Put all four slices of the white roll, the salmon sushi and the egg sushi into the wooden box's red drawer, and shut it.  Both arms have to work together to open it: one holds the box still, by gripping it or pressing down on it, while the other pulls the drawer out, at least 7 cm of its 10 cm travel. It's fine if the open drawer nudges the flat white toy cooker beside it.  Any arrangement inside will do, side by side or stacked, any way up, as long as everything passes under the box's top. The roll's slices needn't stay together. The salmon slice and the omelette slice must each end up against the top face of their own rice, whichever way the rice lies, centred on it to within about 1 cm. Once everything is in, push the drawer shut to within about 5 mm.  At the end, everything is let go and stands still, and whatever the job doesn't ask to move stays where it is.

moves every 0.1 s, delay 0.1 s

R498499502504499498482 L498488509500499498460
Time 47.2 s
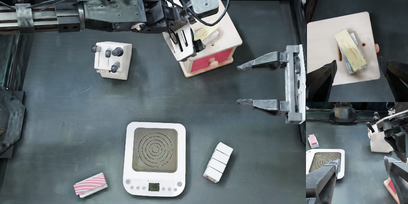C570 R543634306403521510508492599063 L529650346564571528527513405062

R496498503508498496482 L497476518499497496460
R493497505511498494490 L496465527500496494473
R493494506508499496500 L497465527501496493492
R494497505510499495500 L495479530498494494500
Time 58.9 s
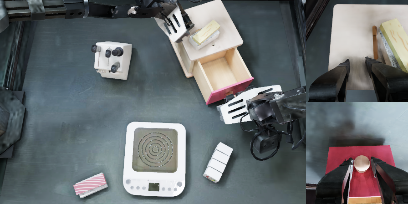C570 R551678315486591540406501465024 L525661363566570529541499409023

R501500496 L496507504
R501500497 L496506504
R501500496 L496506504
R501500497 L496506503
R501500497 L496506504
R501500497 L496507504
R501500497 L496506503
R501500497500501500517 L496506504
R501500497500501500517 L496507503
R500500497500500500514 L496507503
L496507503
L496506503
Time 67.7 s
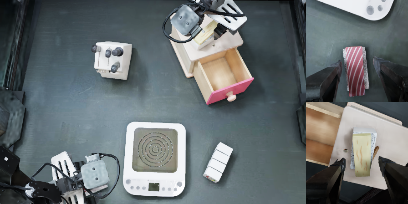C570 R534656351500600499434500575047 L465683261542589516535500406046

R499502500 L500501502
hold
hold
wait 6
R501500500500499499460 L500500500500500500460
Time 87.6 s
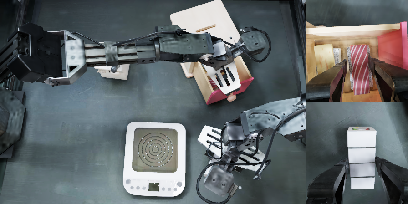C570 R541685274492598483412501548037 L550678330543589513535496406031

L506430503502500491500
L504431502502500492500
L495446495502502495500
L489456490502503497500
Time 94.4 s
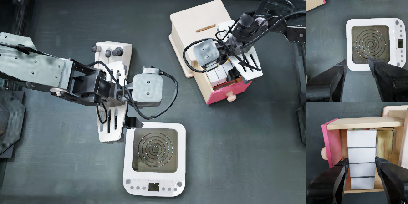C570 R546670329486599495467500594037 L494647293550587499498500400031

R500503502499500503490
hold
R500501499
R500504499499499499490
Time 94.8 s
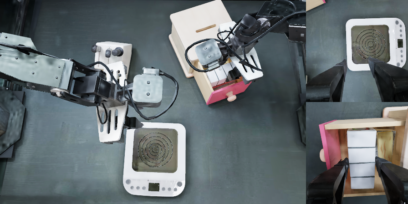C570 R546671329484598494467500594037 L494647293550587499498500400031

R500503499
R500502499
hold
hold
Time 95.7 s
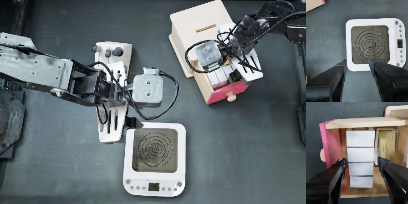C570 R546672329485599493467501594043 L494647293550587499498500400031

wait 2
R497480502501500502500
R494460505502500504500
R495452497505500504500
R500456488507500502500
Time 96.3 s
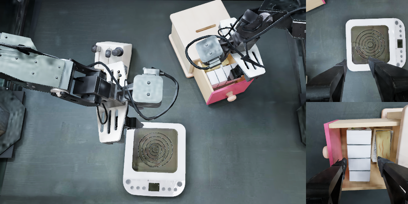C570 R545663330483598495467499594043 L494647293550587499498500400031

R510476468513500499463
R518492456519500497463
R521505449523500497477
R521509451524499497500
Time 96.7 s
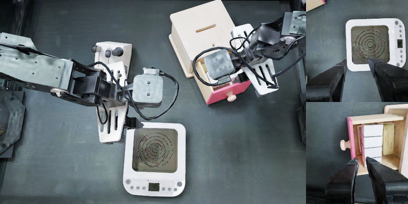C570 R550658316486598514470482594004 L494647293550587499498500400031

R515523466518498497500
R511537481513498497500
R506546495507499498500
R503547499503499498500
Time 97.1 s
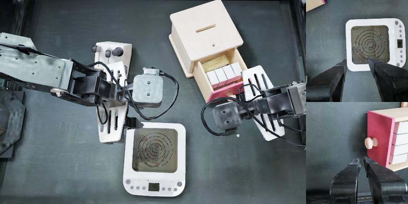C570 R554668306489595530468468589003 L494647293550587499498500400031

R500537509
R498528516501501500500
R494514521
R490504520501501502500
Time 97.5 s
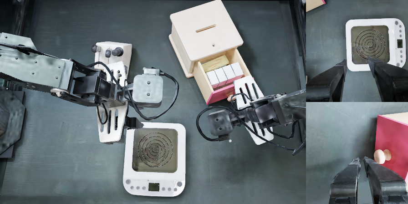C570 R553678309489595530468468589003 L494647293550587499498500400031

R488499524
R486497528
R487498532
R487498533
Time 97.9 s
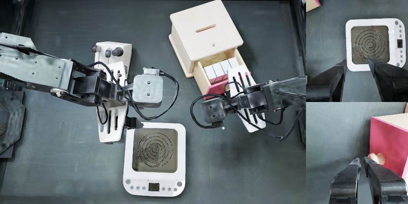C570 R550678317488594531468467589003 L494647293550587499498500400031

R487498532
R488498532
R488497532
R488498533
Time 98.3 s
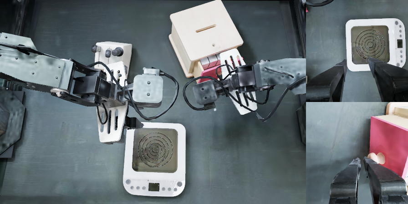C570 R546679327488594531468467589003 L494647293550587499498500400031

R489498529
R490498526
R491497520
R493497516
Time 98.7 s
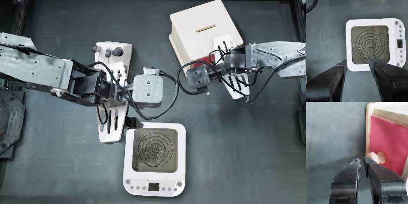C570 R543679336488595530468468589003 L494647293550587499498500400031

R495497511
R496496510
R503494496
R510493482502500501500
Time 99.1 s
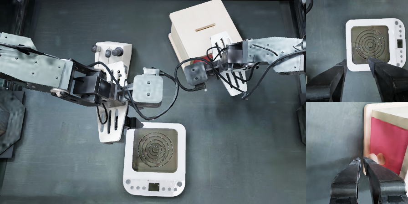C570 R542679336488595530468468589002 L494647293550587499498500400031

R512488473501499502500
R511485469500497502500
R511472474498497507537
R511461476497496510537
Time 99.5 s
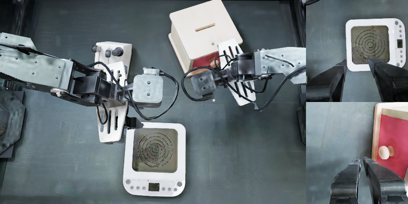C570 R546673327484594530468466589015 L494647293550587499498500400031

R510459480496496511524
R508463481496496510506
R504470486497497508500
R500475490499498507500
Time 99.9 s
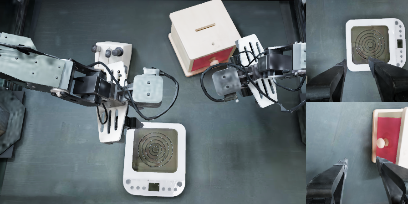C570 R548659321470592525468466589039 L494647293550587499498500400031

R498485495499498505500
R497491498
R500501500500500500500
R503507501500501497500
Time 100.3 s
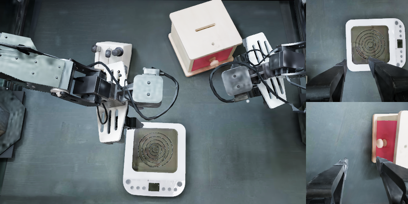C570 R548656319467592523468466588039 L494647293550587499498500400031

R503507501
R503505501
R501503501
R501503501
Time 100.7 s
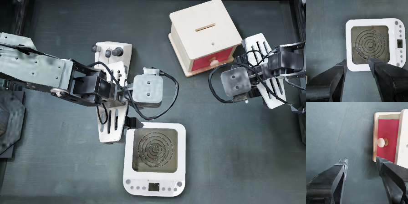C570 R549657319470592523467467589039 L494647293550587499498500400031

R501503501
R501503501
R501502501
R501502501
R501503501
R501503501
R501502501
R501503501
R501502501
R501502501
R501502501
R501502501
R501502501
R501502501
R501502501
R501502501
R501502501
R501502501
R501502501
R501502501
R501502501
R501502501
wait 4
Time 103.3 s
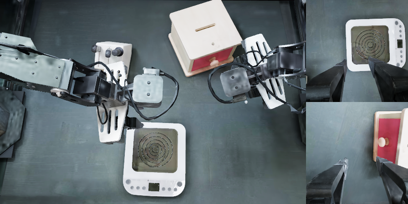C570 R549658319470593523467467589039 L494647293550587499498500400031

hold
hold
hold
hold
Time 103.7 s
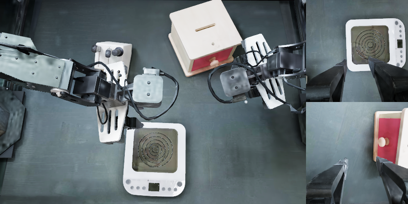C570 R549658319470592523467467589039 L494647293550587499498500400031

hold
hold
hold
hold
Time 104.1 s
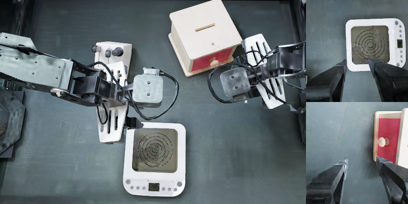C570 R549658319470592523467467589039 L494647293550587499498500400031

done
